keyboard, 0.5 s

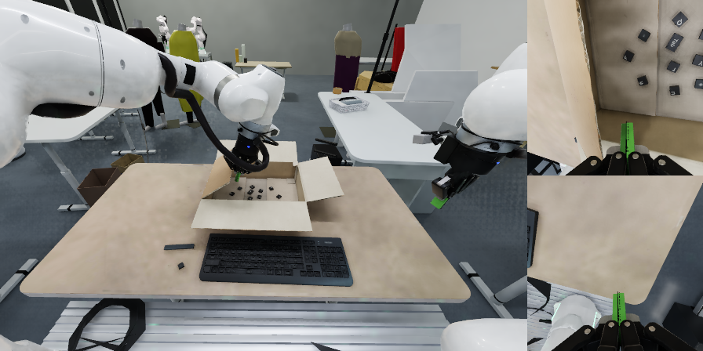R 452 362 366, 0 100 1, 94 0 34, 0. L -82 424 540, -31 95 0, 95 31 -2, 0. Camera 574, 1 61 79, 100 -2 0

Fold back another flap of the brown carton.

L> a31 r24 w1 x1
